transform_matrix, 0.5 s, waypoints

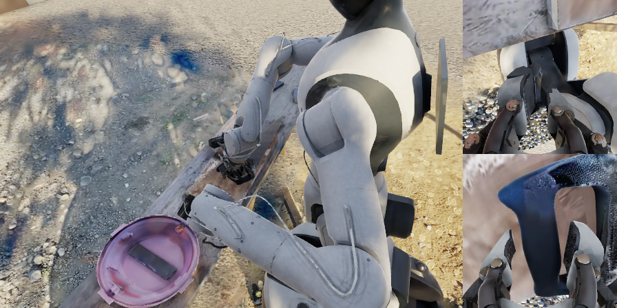R 333 63 54, 29 -19 -94, -53 -85 1, 57. L 217 305 111, 12 -47 -87, -8 -88 47, 0. Camera -40 757 849, 35 -66 -66, -88 -47 0
right matrix: 0.794 -0.533 0.292 0.333 -0.498 -0.846 -0.191 0.063 0.349 0.007 -0.937 0.054; gripper: 0.057
left matrix: 0.990 -0.078 0.115 0.217 -0.014 -0.882 -0.471 0.305 0.138 0.465 -0.874 0.111; gripper: 0.000

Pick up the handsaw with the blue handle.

right matrix: 0.798 -0.529 0.289 0.332 -0.495 -0.849 -0.186 0.065 0.344 0.005 -0.939 0.051; gripper: 0.000
left matrix: 0.990 -0.077 0.116 0.217 -0.014 -0.882 -0.471 0.305 0.139 0.465 -0.875 0.111
